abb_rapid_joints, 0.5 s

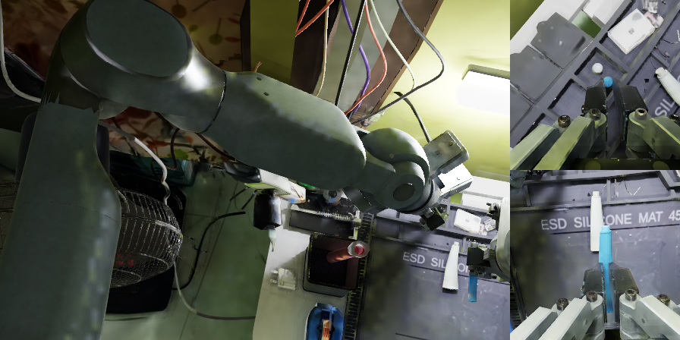R joints -127 -34 68 124 155 -21 51, 325 -224 104, 4 1 -100, 3 -100 -1, 5. L joints 156 81 -89 -90 -123 23 -24, 422 -171 37, 15 -43 -89, -75 -63 18, 8. Camera 102 56 974, 33 8 -94, 24 -97 0
T_ROB_R: MoveAbsJ [-126.8,-34.2,67.9,124.2,155.5,-21.2,51.3], vmax, fine, tool0;
T_ROB_R: g_MoveTo 5.3;
T_ROB_L: MoveAbsJ [155.9,80.8,-89.1,-90.0,-122.6,23.3,-24.0], vmax, fine, tool0;
T_ROB_L: g_MoveTo 7.8;

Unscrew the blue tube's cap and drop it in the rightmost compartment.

T_ROB_R: MoveAbsJ [-126.9,-34.2,68.0,124.2,155.5,-21.4,51.3], vmax, fine, tool0;
T_ROB_R: g_MoveTo 0.0;
T_ROB_L: MoveAbsJ [157.5,81.6,-88.4,-88.1,-121.5,22.7,-23.1], vmax, fine, tool0;
T_ROB_L: g_MoveTo 0.0;
